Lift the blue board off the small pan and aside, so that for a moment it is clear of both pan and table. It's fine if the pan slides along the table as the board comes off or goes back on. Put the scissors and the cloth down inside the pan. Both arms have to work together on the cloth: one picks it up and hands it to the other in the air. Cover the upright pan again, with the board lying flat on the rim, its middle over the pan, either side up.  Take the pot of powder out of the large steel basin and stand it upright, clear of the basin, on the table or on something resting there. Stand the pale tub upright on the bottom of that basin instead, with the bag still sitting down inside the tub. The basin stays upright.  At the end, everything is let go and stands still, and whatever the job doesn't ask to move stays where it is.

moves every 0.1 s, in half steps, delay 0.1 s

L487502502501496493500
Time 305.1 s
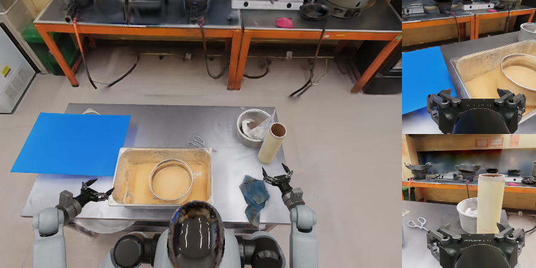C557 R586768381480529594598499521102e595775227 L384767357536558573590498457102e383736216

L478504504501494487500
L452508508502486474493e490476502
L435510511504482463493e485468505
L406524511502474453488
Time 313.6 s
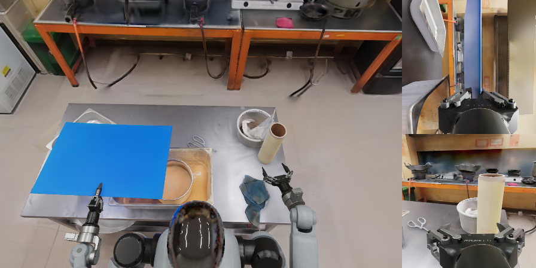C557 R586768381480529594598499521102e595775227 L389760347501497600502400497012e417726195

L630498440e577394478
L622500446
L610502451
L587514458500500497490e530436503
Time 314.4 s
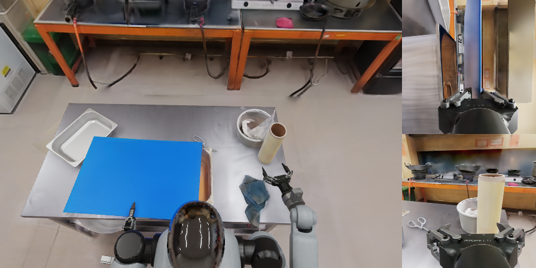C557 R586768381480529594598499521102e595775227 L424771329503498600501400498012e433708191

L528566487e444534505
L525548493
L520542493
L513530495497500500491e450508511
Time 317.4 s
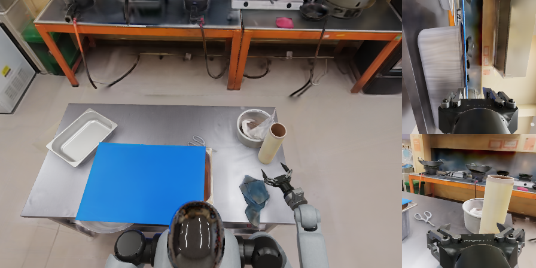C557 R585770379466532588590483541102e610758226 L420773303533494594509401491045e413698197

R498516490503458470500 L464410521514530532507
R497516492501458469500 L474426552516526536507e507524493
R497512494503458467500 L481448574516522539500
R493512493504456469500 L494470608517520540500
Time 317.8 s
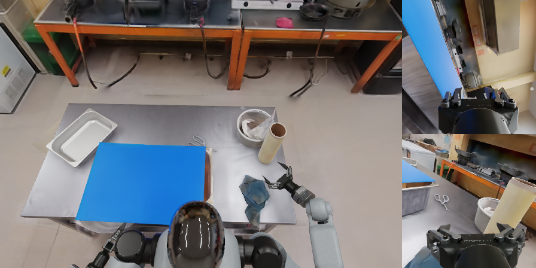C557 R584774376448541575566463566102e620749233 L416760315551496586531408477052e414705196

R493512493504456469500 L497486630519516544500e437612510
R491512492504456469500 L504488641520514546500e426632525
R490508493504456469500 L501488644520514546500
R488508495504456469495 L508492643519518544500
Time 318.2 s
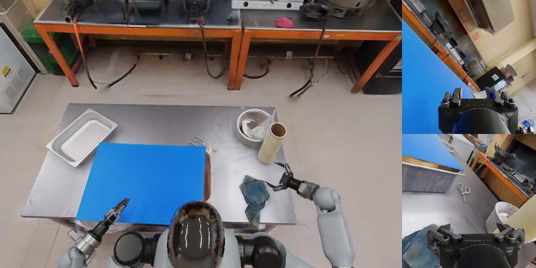C557 R584778373439555557531450581102e629740243 L417758345562503579555427460053e395722206

R484506496506454470495 L509496641516518545500
R483506495504454471500 L514500642515520543500
R481508494503454470500 L522500642515524543500
R480510492503452470500 L532506640512528543500
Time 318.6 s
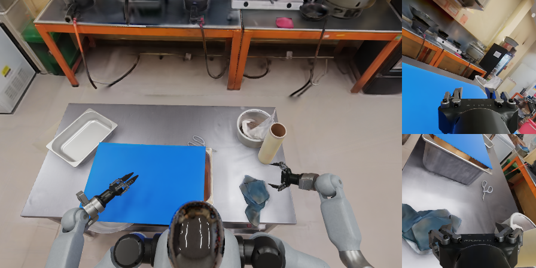C557 R584780371438567541496445584098e634732254 L422757370571514569565448444053e372729230

R478510491504452471500 L537508637508530542500
R477510490504452471500 L547510635503532541500
R474510490503452470500 L553512632502534540500
R474510490502452472500 L560516630499536540500
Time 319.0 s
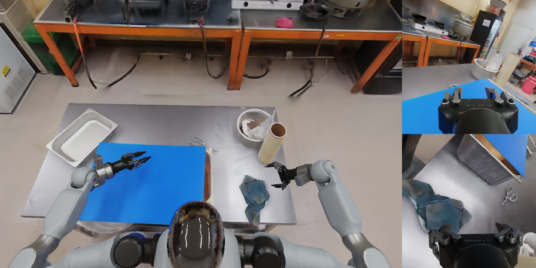C557 R584783370447581524457450575098e638722266 L436759396580535549559470425053e357721271

R471510487502450472500 L561516629497536538500
R471512484502450472500 L564514632499536540500
R468514482500450473500 L561514635499534540500
R467516480499450472500 L563516633497534538500
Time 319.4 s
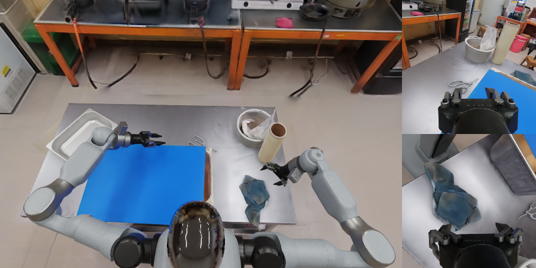C557 R584785369463592512425463554098e638712277 L453762420578559523540483410053e367706316

R466518477499450472500 L561522632499534537500
R466518477497448473495 L556548616503536538500
R466520475496448472495 L550568602506536538500
R466520475496452475500 L542588573507534534500
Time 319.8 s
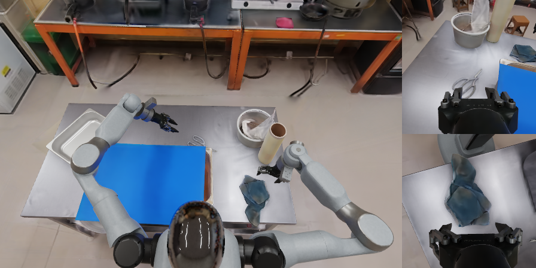C557 R582787367488599505403488522094e636702290 L471774440560580499509492401053e401701352

R465520473495456476500 L535596554510530531500
R468518476494466483500e474438549 L523604532508526527500
R468516476494474492500e471426538 L526602516510526522500
R479510478493484499500 L516580509508518515500
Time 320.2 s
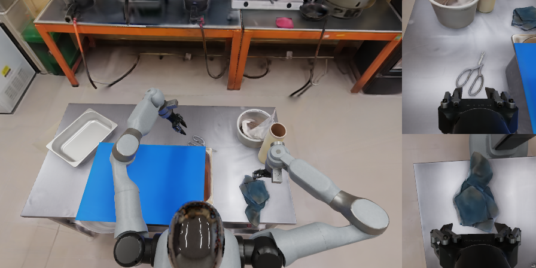C557 R580789367501600505400501504093e633693296 L478795444543590492488497401053e424708363

R479510478492492503500 L513558509506512511500
R485508481492496503500e492488512 L503526511506506505500
R481508482490496505500 L502506510
R479508481492496506500 L496498510
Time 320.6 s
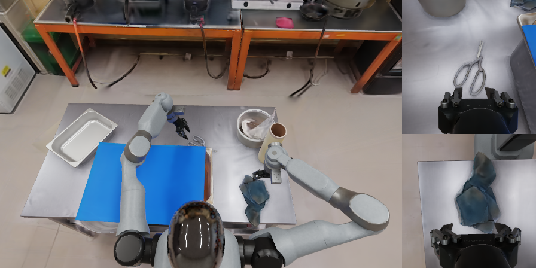C557 R580789366502600505400501503093e631688298 L480801444540591492484498401053e429712364

R479508481493496505500e498504509 L496498507
R487506488494496503500 L496498507
R491506492 L496498507
Re501508501 L497498506
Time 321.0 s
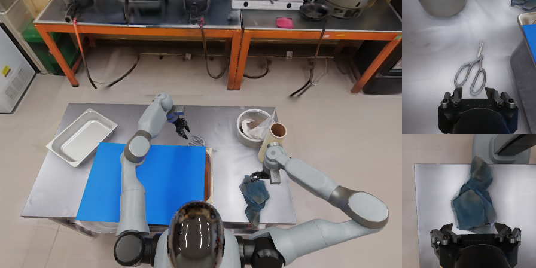C557 R578790364499600502400499501093e630687299 L479800445540591492484499401053e429712364

Re507520498
Re508520500
Re508520500
Re508520500
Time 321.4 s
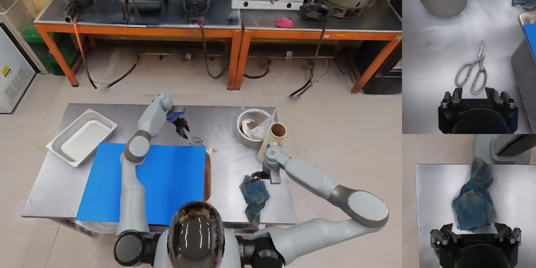C557 R578790364499600501400499501093e629685299 L479800445540591493484499401053e429712364

Re510522498
Re510524498
Re510524498
Re510524498
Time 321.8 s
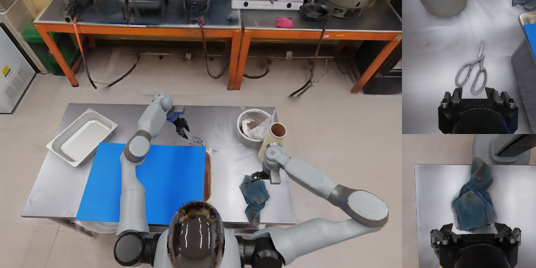C557 R578791365499600502400499501093e629686300 L479800445540591493484499401053e429712364

R499518499500498500500
R497534497500494500500
R494560489499492501500
R492576485499490501500
R492582482497490500500e493514531
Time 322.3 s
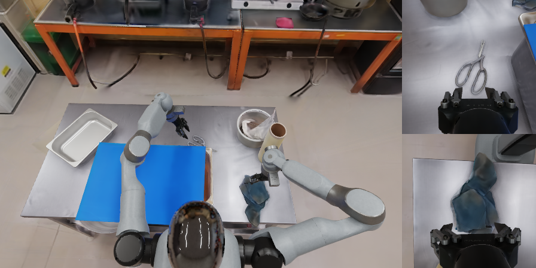C557 R578801364500600502400500495093e629689302 L479800445540591493484499401053e429712364

R491578483497490500500e489506536
R497572486497494500500
R499568489
R501550493e484496532
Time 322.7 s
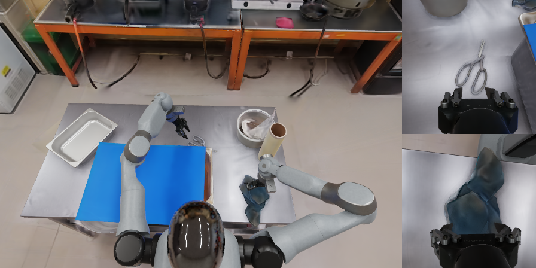C557 R577815363499600502400499490093e628691309 L479800445540591493484499401053e429712364

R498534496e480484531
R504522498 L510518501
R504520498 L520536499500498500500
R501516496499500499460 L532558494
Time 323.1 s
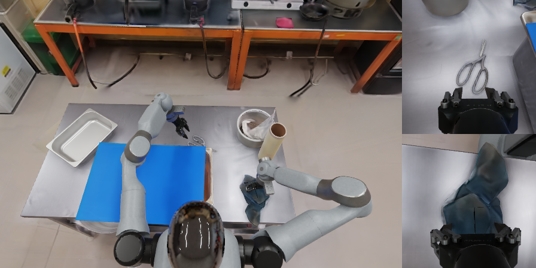C557 R577820363499600502400499490093e625690313 L480803446540591494486500401053e431714364

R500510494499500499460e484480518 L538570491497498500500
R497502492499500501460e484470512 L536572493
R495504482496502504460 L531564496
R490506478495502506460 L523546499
